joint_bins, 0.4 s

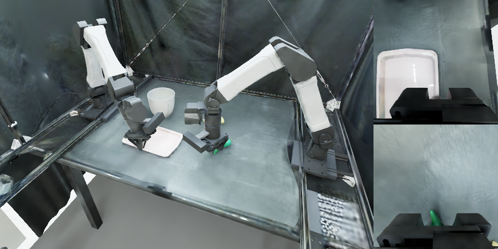R joints 20 121 81 -52 2 -45, -60 -134 12, 5 -3 -100, 48 88 0, 18. L joints -36 110 66 -29 -11 -24, -175 150 16, 1 -36 -93, -99 9 -5, 8. Camera -709 -248 599, 75 29 -60, 36 -93 0

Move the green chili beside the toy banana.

128 123 134 118 128 127 0 117 138 160 91 101 125 0
